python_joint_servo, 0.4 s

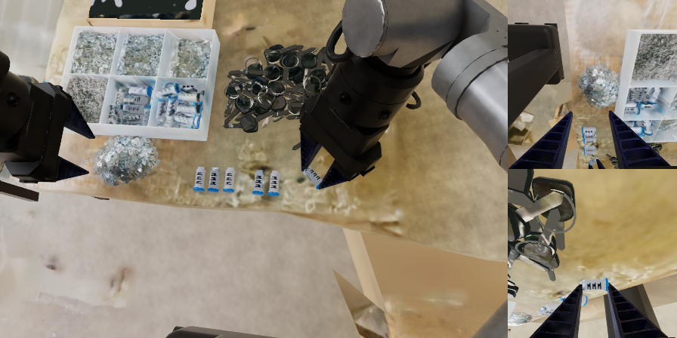R joints -71 -56 73 -74 -113 80 -19, 321 -175 17, -35 29 -89, -69 -73 3, 35. L joints -68 66 -57 -119 89 83 -71, 309 141 97, -4 -10 -99, 100 3 -4, 50. Camera 173 -202 715, 21 16 -97, 11 -98 -14
right.servo_j([-1.235, -0.974, 1.278, -1.285, -1.981, 1.401, -0.331])
right.gripper.move(0.035)
left.servo_j([-1.186, 1.159, -0.987, -2.071, 1.547, 1.450, -1.231])
left.gripper.move(0.050)

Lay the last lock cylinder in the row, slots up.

right.servo_j([-1.269, -1.003, 1.281, -1.360, -1.958, 1.409, -0.255])
right.gripper.move(0.023)
